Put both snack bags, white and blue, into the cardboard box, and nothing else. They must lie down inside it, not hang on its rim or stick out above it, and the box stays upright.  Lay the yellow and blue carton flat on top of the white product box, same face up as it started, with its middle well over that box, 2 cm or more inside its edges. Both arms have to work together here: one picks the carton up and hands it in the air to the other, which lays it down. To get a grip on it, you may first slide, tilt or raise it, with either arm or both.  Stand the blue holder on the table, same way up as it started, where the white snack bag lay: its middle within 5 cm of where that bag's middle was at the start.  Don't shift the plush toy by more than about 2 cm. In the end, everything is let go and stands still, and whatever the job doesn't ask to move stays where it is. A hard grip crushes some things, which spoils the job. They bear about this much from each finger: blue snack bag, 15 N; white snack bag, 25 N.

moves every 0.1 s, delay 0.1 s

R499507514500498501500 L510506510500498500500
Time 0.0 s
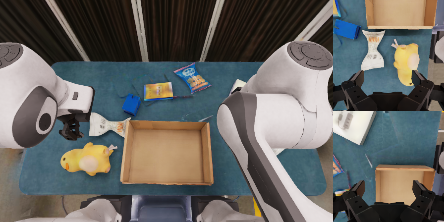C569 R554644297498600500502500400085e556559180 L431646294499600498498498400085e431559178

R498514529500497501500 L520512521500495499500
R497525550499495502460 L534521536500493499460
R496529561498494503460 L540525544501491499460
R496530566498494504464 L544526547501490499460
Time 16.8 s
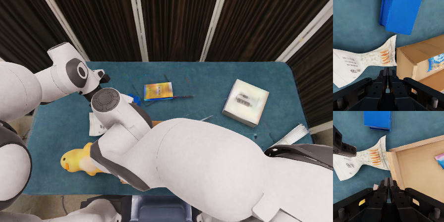C569 R450688298490599502597510477001e534559237 L437693318533585460592461494001e425562250

R457527506503486499499 L489509515492490500499
R470520505503490499499 L493506510494493500499
R476515503502493499499 L494505506496495500499
R489507503501496500499 L497502502498497500499
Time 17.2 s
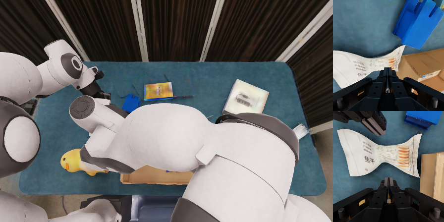C569 R434698299491599505599509496001e524568249 L432696323539581456592462511001e422567259

R497503501
hold
hold
hold
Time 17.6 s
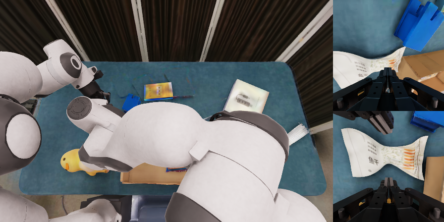C569 R432699299491599505600509499001e522570251 L432697324540581456592462513001e421568260

hold
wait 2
R500516502502499497499 L499515499
R499532504505498494499 L499531499501501500499
R497539505505498494499 L499540499
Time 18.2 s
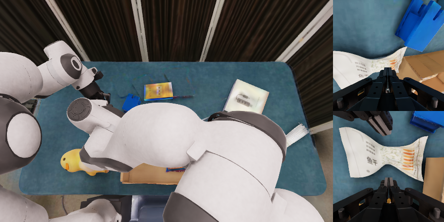C569 R433705299495600508600505501001e519572252 L431702323539581456592462512001e421570262

R496533506504499496499 L500534500
R500520507502500498499 L501521501
R499516504 L501516501
R499511505 L501511497
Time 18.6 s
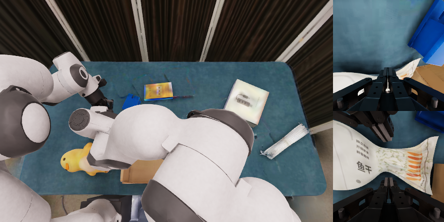C569 R432715301498599510600502502001e513578255 L431712322539581456592462512001e420574267

R500506508 L500506494
R500501510 L499501491
R500500509 L499500491
R500500506 L500500493
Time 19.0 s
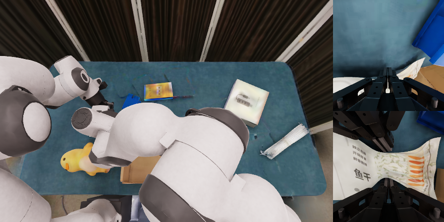C569 R432717303498599511600502502001e512580256 L431715320539581457592462512001e420575268

R499500505 L501501496
R499500504 L501501497
R499500504 L501501497
R499500504 L501501497
R499500504 L501501497
R500500504 L501501497
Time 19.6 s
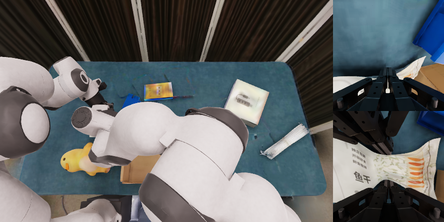C569 R432717303498599510600501502001e512580257 L431714319539581457592462512001e420574267

R500500503 L501501497
R500500503 L501501497
R500500503 L501501497
R500500503 L501500497
R500499503 L501500497
R500499503 L500500497
R494496506 L495497498
R489492508 L489493498
R486482508 L486483499
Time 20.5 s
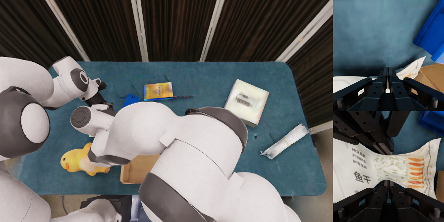C569 R431717304498599510600501502001e512580257 L430714320539581457592462512001e420573266

R488475507 L488476498
R495468506 L495469497
R500466505 L499467496
R501464504 L500465495
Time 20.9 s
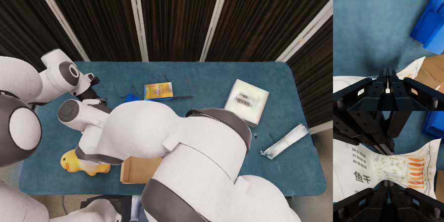C569 R427706305498599510600501502001e514577255 L426703321540582458592462512001e420570262

R499463504 L499464495
R498467504 L497468496
R498472505 L497473497499500500499
R500487505 L499488497
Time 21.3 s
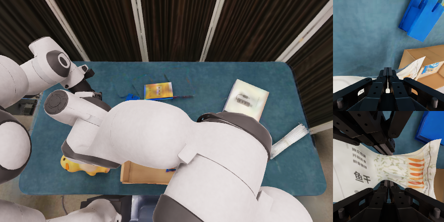C569 R426692306498599510600501502001e518572251 L425689321540582458592462512001e421565255

R501497504 L500498496
R501502503 L500502495
R501500504 L500501496
R501499505 L499499496
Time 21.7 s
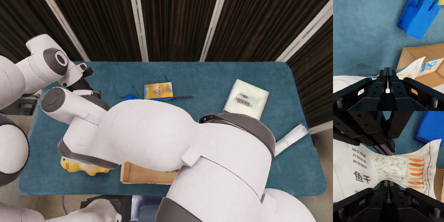C569 R426690306499599510600501502001e519571250 L425687321540582458592462512001e421564253

R501499505 L499499496
R501499504 L500500496
R501499504 L500500496
R501499504 L500500496
R501499504 L499500496
R501499504 L499500496
R501499504 L500500496
R501499504 L500500496
R508496500 L507497491
R516493496501501500499 L515494486499502500499
R528488488501503500499 L529488479499503500499
R534486484502504501499 L535486475499504500499
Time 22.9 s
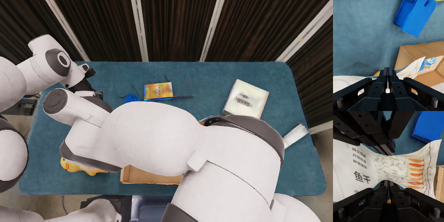C569 R430688303499600510600501501001e521568247 L430686319539581457592461510001e423562251

R541485479502504501499 L541486470499504500499
R544485477501505501499 L544486468499505500499
R546486476500505501499 L546487467499505500499
R545486477501504501499 L545488468499504501499
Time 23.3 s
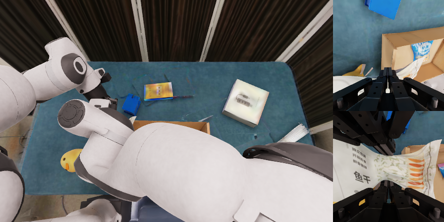C569 R449682292500599510600501493001e534558231 L450679307536581454592461503001e429557239

R545489477501504501499 L545490468499503500499
R546490477501504500499 L546491468499503500499
R547493477501503501499 L546494468499503500499
R547495477501503501499 L546497468499503501499
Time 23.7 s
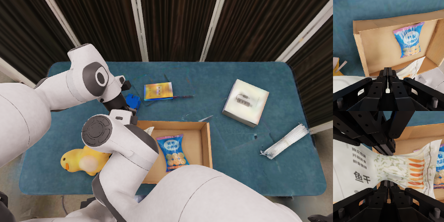C569 R465678282501599510599501488001e544553215 L467675297534581453592461499001e433554230

R545503477501503501499 L544504468499503501499
R542509479 L541510470499503500499
R534522485501502501499 L532524476
R527531490 L525533481499502500499
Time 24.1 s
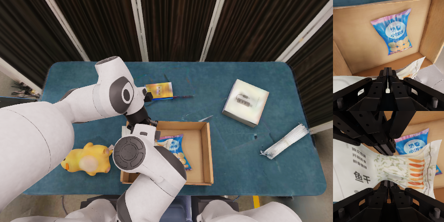C569 R483681271501599510599501484001e554553201 L485678286531582452592462495001e437554226

R515539497 L512541488
R506541502 L504542493
R501538506 L498539497
R502535506 L499537497
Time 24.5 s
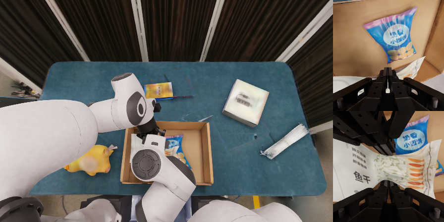C569 R488699268500599510599502484001e547553210 L490696283531582451592462494001e440557238

R503525505 L501527496
R503519505 L500520496
R502514505 L500515496
R502515504 L500516495
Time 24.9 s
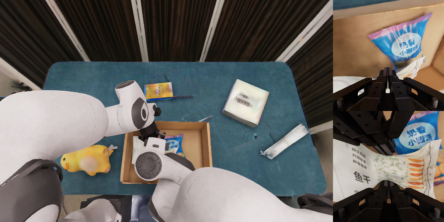C569 R488708268500599511599502484001e540555225 L490705283531582451592462494001e441560247

R503515504 L500517495
R503513506 L501515497
R502506503 L501508500
R502502498 L501504502
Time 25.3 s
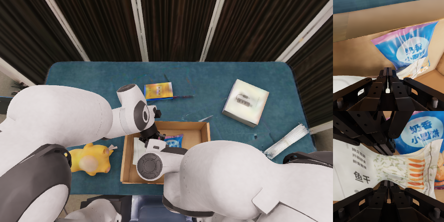C569 R488713268499599510599503483001e539557234 L490710283531582451592462494001e441563251

R502499494 L501501505
R502499490 L501501508
R502499492 L501501508
R502499496 L501500505
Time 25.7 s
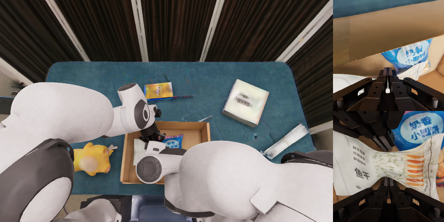C569 R488713266500599511599502483001e539557234 L490711284531581450592461494001e441563252

R502500498 L501500502
R502500498 L501500502
R502500498 L501500503
R502500498 L500500503
R502500498 L500500503
R502500498 L500500503
L501500503
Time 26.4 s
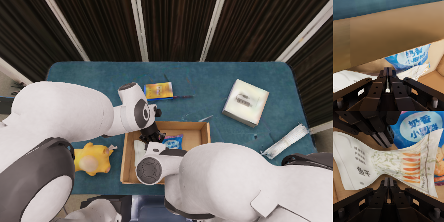C569 R488713265500599511599502483001e539557233 L490711284531581450592461494001e442564253

L501500503
L501500502
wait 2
R500490500 L500485503
R500480501500501500499 L499469503
R501464504500504499499 L495447508502500501499
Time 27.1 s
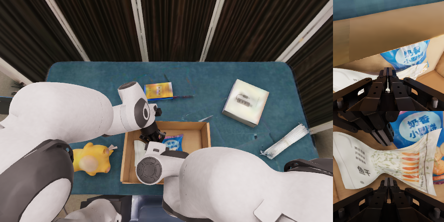C569 R488711266500599511598502483001e540556229 L491708285531581450592461494001e441562250

R501456505499507499499 L490438512503501502499
R499453512497513500499e527495446 L482448524506502504540
R500453517495518500499e525498462 L477461533508502505540
R502469526494523499499 L471486543511502506540
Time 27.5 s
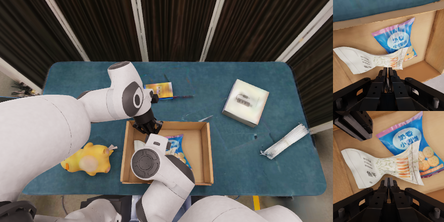C569 R488694270502599510595502468001e547553208 L485685293526586456593466489009e438555233

R503484532494527499499 L467499548513503507540
R510489545495526499499 L467509550514503508540
R516488553495525499499 L470512548513503507540
R524489561495522499499 L475511542512503506540
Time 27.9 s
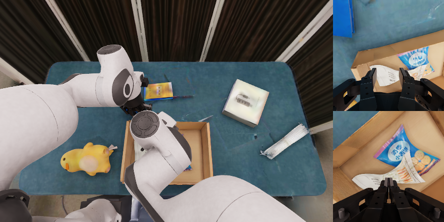C569 R491686285504600501575498434001e548553211 L471684313515595473596479480046e436555235

R526492562496518498499 L478510536511503505534
R528492561497516498499 L482508530509502505525
R529492560497515499499 L484508528508501505516
R531492560497513499499 L486508525507502504507
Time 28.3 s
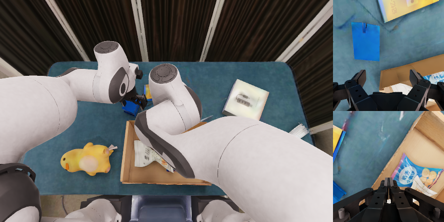C569 R505681314504600494551493414001e546554228 L461689328506599488596491474085e435557241

R531494561497512499499 L487507524507502504500
R527495554497510499499 L489506520506501503500
R525495547497508499499 L491505518506501503500
R518497534498506499499 L494504512504501502500
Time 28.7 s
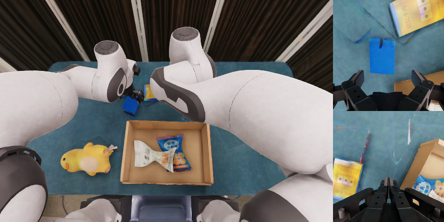C569 R517678337503599490537490408001e547558242 L457691336501600497596498471085e435559245

R513498526499505499499 L495503509503500501500
R506500512 L498501505
R503501504 L500500503
hold
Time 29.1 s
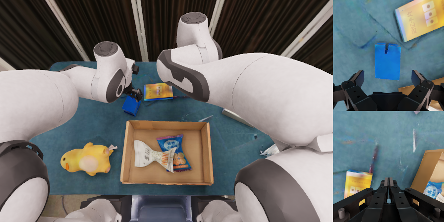C569 R520677344503599489533489406001e548561248 L455692338500600500596500471085e435560246

hold
hold
hold
hold
hold
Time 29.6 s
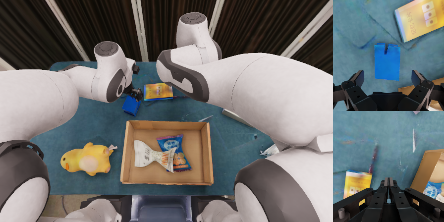C569 R520678344504599489533489406001e548561248 L455692339500600500596500471085e435560247

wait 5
L500513500
L500526500500501500500
L500536500500502500500
L500534500
L500525501
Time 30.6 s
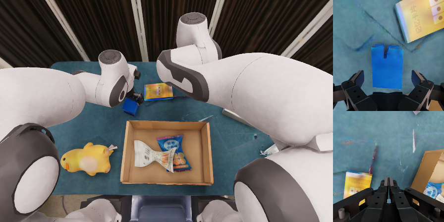C569 R520678344504599489533488406001e548561248 L455705338500600499595500469085e435564254

L500520501
L500516501500501500460
L500516500500501500460
L500509500500500500460
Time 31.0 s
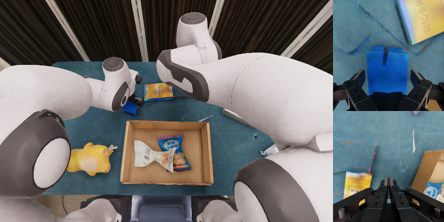C569 R520678344504599489533488406001e548561248 L455712338500600499595500469077e436567259

L500502500501500501460
L501497501501500501460
L501499499500500500460
L500499499500500500460
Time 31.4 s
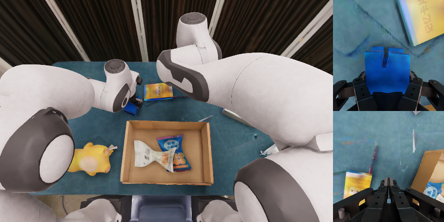C569 R520678344504599489533488406001e548561248 L455714339500600500595500469061e436568261

L499499499500500500460
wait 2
L500488499
L499477498
L490468489
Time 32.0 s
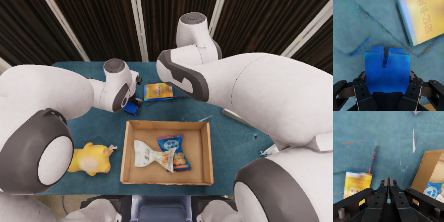C569 R520678344504599489533488406001e548561248 L455711339499600500595501469061e436567258

L482469479
L470480468499501499490
L465489463
L463498461500502499490
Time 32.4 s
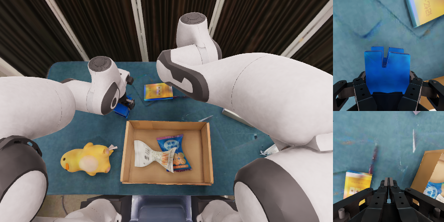C569 R520678344504599489533488406001e548561248 L446700330499600499595501468061e433559245

L464501463
L469507467
L473511472500501500490
L485519484
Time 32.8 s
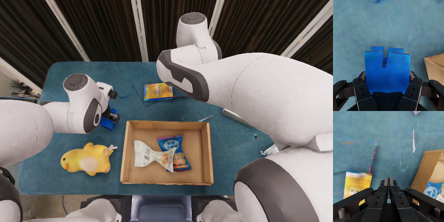C569 R520678344504599489533488406001e548561248 L430703313500600499594500466061e430556237

L493523493
L500521500
L500515501
L499508502
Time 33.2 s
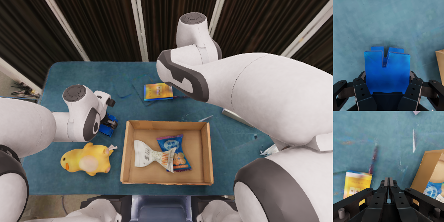C569 R520678344504599489533488406001e548561248 L428711311500600499594500466061e429558242

L499508501
L500506500
L501502500
hold
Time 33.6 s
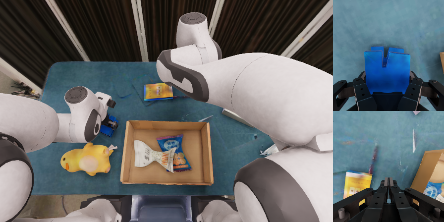C569 R520678344504599489533488406001e548561248 L428713311500600500594500466061e429559245

hold
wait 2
L500499500500501500524
L500499500500501500524
L500499500500500500524
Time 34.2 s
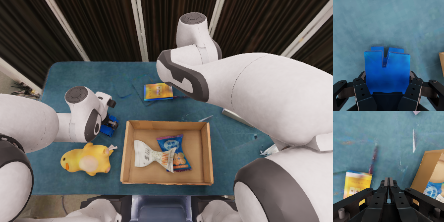C569 R520678344504599489533488406001e548561248 L428713311500600500594500465064e429559245

L500499500500500500517
R500498500 L500487500500500499508
R500497500500499500499 L500475500
R498495501500494501499 L503452501500497497500
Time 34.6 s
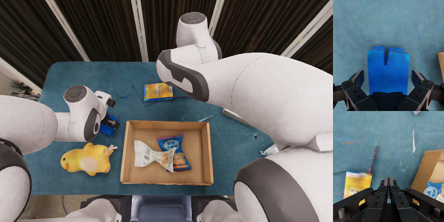C569 R520677344504599489533488406001e548561248 L428710312500600500594500465085e429558241

R497494502500490501499 L507441502500494496500
R493496506499482503499 L514442507500489491489
R490499510499473504499 L518451512501485487489
R488505513499468505499 L521472516501483484492
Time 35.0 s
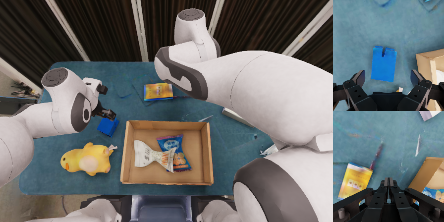C569 R518676346504599489554489416001e548561249 L432686314509600502597492479078e431552221

R488507513499466505499 L521484515501482484500
R488507512499465505499 L521495515501481484500
R489507513499465505499 L521499516502481484500
R490508512498465505499 L520504517502481485500
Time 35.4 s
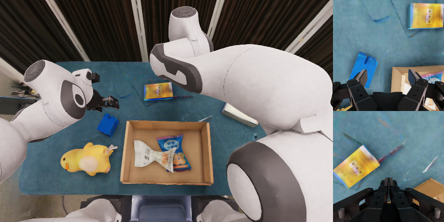C569 R512679351502599489589493455001e547565255 L440679320530595509595469506074e430552219

R489508512498465505499 L520507516502481485500
R488508513499465505499 L521509517502482485500
R488509513499465505499 L521509518503482485500
R488510513498465506499 L522510519503481485500
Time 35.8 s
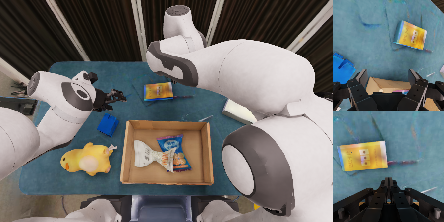C569 R507683356502599488600499509001e547570262 L449681327546586522580449531074e431553225

R488510513498465506499 L523511519503481485500
R488510514499466505499 L523513519502481486500
R487511513499465505499 L523514520502481486500
R486512514499465505499 L524514521502482486500
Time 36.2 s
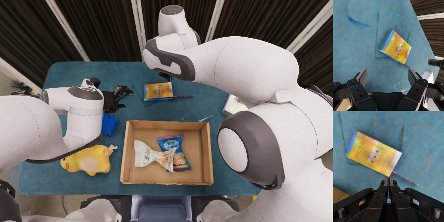C569 R501688362501599487576508565001e547577271 L460686336556572541550431552074e433556236

R487512515498466505499 L525515520503482486500
R487513514498465505499 L525516521502482487500
R486513514498465506499 L525517520502481487500
R486513514499467506499 L525518520502482488500
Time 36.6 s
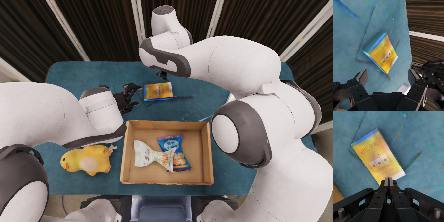C569 R495695367502599485531514594001e547587278 L471692344557558558519422560074e436560247

R487512514499468505499 L524519519502483489500
R490509511499475503499 L519515515501487491500
R492506509499482503499 L514511512501491494500
R496501505500491502499 L505505506501495498500
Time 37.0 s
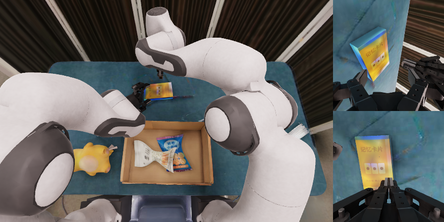C569 R492699372502599484495516599001e546594283 L479698350552550569497420560074e439565255

R499498502 L501503502
R500498499
R500498499
R500498499
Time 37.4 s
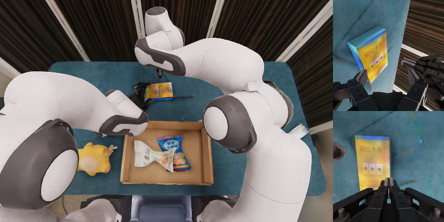C569 R491700373502599484491516598001e545596284 L480698351551549571495420559074e440566257

R500498499
R500498499
hold
hold
